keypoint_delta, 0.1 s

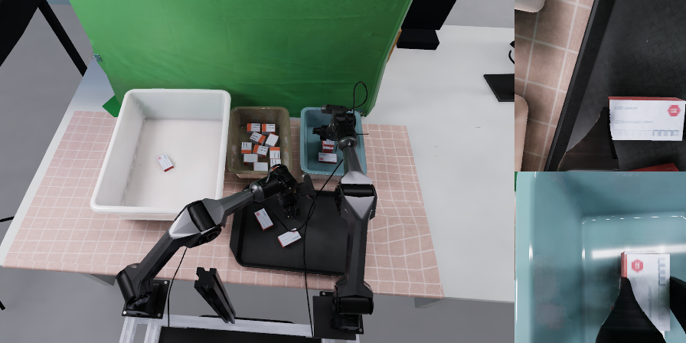R 279 951 713, 3 90 43, 99 1 -10, 36. L 119 990 448, 18 98 9, 21 5 -98, 67. Camera 1029, 1 86 51, 100 -1 0

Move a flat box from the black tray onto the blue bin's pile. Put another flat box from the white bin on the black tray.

R505516505511499501487499504 L502511498502502483494499521
